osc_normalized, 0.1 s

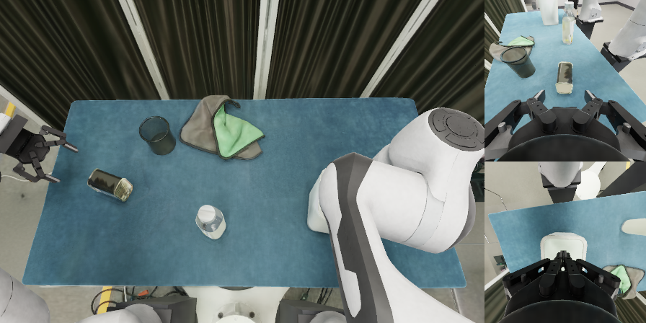R 304 -273 234, -1 1 -100, 13 99 0, 1. L 413 472 132, -19 -67 -72, -96 28 0, 85. Camera 124 -21 869, 39 1 -92, 3 -100 0

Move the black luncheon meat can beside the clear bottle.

[0.000, 0.000, 0.000, 0.000, 0.000, 0.000, 1.00, -0.002, -0.015, -0.012, -0.001, 0.000, -0.006, -1.00]
